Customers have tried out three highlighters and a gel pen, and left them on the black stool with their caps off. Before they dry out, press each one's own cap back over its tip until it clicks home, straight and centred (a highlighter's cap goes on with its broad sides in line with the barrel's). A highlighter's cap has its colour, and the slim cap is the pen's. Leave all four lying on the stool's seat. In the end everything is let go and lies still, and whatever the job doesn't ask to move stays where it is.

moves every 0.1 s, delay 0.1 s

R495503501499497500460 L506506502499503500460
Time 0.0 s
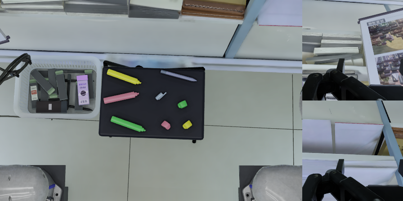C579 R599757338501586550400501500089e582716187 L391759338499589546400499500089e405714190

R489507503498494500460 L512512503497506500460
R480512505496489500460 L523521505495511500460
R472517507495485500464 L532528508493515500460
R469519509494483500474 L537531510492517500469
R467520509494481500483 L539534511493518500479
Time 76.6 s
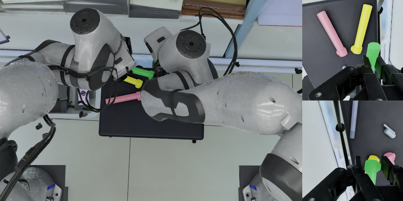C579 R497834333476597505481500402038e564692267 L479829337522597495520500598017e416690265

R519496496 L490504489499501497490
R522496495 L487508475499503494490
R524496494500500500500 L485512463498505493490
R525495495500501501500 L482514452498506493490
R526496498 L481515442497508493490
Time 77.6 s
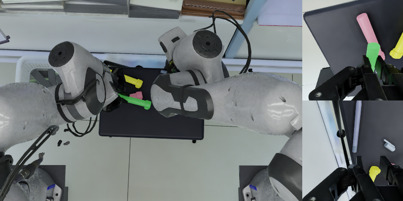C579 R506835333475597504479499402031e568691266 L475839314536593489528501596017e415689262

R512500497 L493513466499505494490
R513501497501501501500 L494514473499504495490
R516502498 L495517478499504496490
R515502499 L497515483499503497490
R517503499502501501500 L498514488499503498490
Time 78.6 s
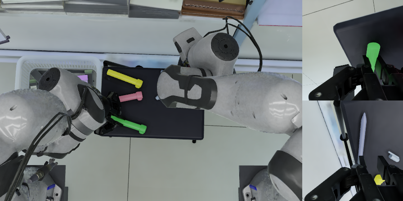C579 R513838334472596506475499403027e568691266 L472848301542590485534500594017e420690264

R516505500 L504501498
R515505500501501501500 L504501498499500499514
R514505500 L504500498499500499505
R514506500 L503500498499500499505
R513505500501501499500 L502500498499500499506
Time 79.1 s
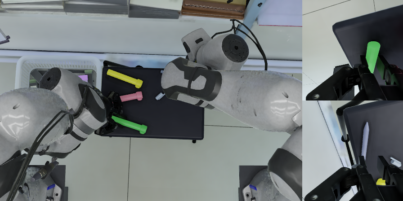C579 R517839335470595507474499403027e568691267 L472849301542589484534500594023e421690265

R512505500 L500500499500500500509
R510504500 L500500500500500500506
R509503499
R508502499
R507502499
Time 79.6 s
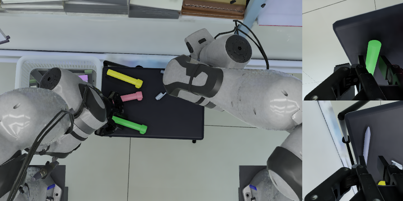C579 R518840335469595507474499404027e568691267 L473849300543589484534500594031e421690265

R507502499
R507502499
R506501499
R504501500
hold
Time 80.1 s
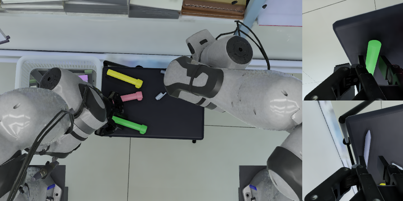C579 R520840335470595508473500404027e568691267 L473849300543589484534500594031e421690265

hold
hold
R498499499
R498499499
R498499499
hold
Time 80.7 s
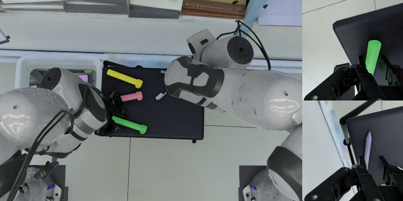C579 R520840335471595508473500404027e568691267 L473849300543589484534500594031e421690265

hold
hold
hold
R499505500
R498510500
R498515500
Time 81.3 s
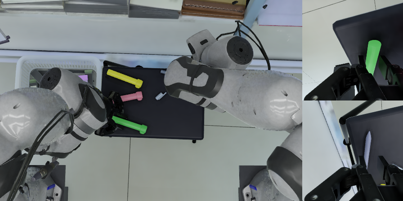C579 R520840335470595508473500404027e568691267 L473849300543589484534500594031e421690265

R498519501
R496518503
R495517504
R495515505
R495514505
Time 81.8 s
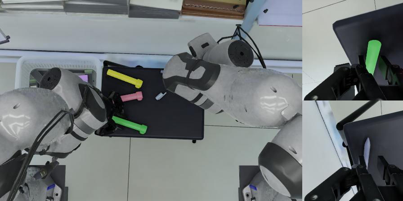C579 R521845334470595508473499404027e565692270 L473849300543589484534500594031e421690265

R495513505
R495513504
R496511504
R496510504
R496508505
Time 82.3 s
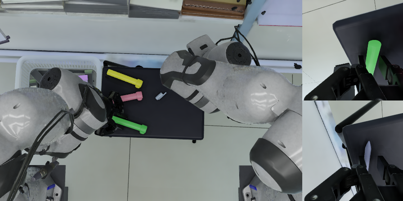C579 R521848334471595508473500404027e562694272 L473849300543589484534500594031e421690265

R496506505
R496505505
R496504505
R497504504
R497504504
